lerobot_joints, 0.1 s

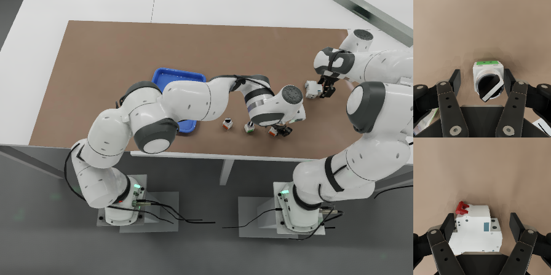R joints -6 2 -8 -135 1 136 79, 487 -518 33, -2 0 -100, -100 5 2, 78. L joints -64 35 -12 -88 14 127 -39, 271 -272 27, 10 -8 -99, -63 -78 0, 59. Camera -202 12 1022, 39 1 -92, 4 -100 0
{"right_j1.pos": -6.0, "right_j2.pos": 2.4, "right_j3.pos": -7.8, "right_j4.pos": -134.7, "right_j5.pos": 1.2, "right_j6.pos": 135.8, "right_j7.pos": 79.4, "right_grip.pos": 89, "left_j1.pos": -64.0, "left_j2.pos": 34.8, "left_j3.pos": -11.8, "left_j4.pos": -87.8, "left_j5.pos": 14.2, "left_j6.pos": 127.4, "left_j7.pos": -39.3, "left_grip.pos": 68}

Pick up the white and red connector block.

{"right_j1.pos": -6.1, "right_j2.pos": 5.3, "right_j3.pos": -7.7, "right_j4.pos": -133.8, "right_j5.pos": 2.2, "right_j6.pos": 138.6, "right_j7.pos": 78.5, "right_grip.pos": 89, "left_j1.pos": -63.2, "left_j2.pos": 30.2, "left_j3.pos": -12.8, "left_j4.pos": -87.3, "left_j5.pos": 12.4, "left_j6.pos": 122.6, "left_j7.pos": -38.5, "left_grip.pos": 67}
